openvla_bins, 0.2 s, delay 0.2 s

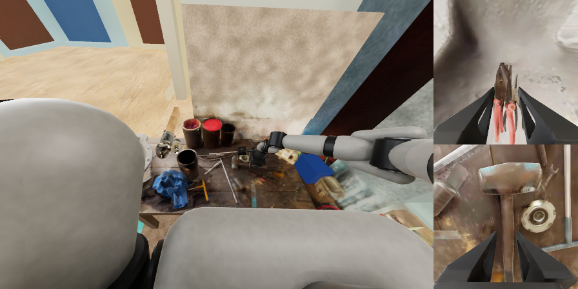R 190 112 713, -22 66 72, 13 -71 69, 36. L -454 69 638, -6 52 85, 100 -3 9, 43. Base. Camera 614, 3 -69 -73

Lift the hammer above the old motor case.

127 130 131 129 128 127 0 128 128 128 128 128 128 126 128 128 128
